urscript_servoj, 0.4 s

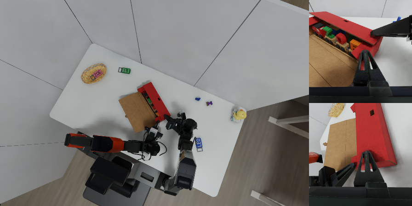R joints 10 109 -48 -23 52 10, 371 -138 81, 34 85 -40, 58 -52 -63, 0. L joints -71 141 -93 -15 67 -31, 320 -113 68, 97 -1 -25, -1 -100 2, 0. Camera 224 -130 1103, 19 8 -98, 41 -91 0
servoj([0.1732, 1.9105, -0.8446, -0.4021, 0.9006, 0.1704]) # right
rq_move(255) # right
servoj([-1.2369, 2.4535, -1.6151, -0.2610, 1.1744, -0.5480]) # left
rq_move(255) # left

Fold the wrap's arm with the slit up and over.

servoj([0.1766, 1.9206, -0.8347, -0.3962, 0.9050, 0.1668]) # right
servoj([-1.2366, 2.4603, -1.6342, -0.2212, 1.1736, -0.5522]) # left
